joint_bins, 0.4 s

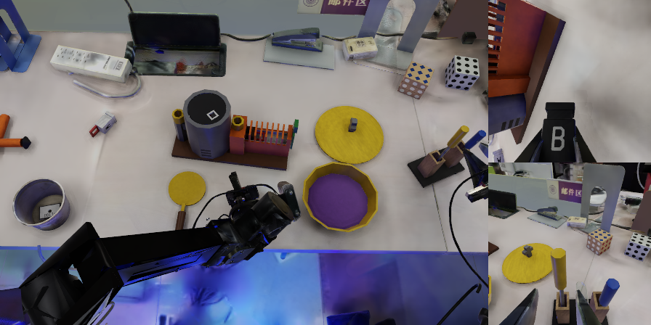R joints -41 86 45 9 -61 -29, 365 -433 176, 89 37 -26, 39 -92 1, 33. L joints -56 112 66 -8 -37 31, 335 -13 44, 74 -5 -67, -65 -30 -70, 26. Camera -11 8 840, 47 -2 -88, -2 -100 1

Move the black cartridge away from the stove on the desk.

128 128 128 128 128 128 99 123 128 121 139 118 72 0
